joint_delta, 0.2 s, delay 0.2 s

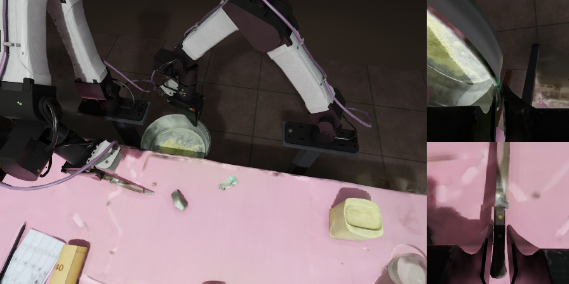R joints 4 78 40 -43 -27 -80, 222 -251 47, 10 46 -88, 99 -9 7, 17. L joints -105 136 87 -41 -17 4, -45 -74 -62, 29 -8 -95, -90 30 -30, 6. Camera 409 71 637, -48 -8 -87, -17 99 0

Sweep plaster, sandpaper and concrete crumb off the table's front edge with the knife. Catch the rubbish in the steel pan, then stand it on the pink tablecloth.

R523432400545505526483 L500500500500500500494
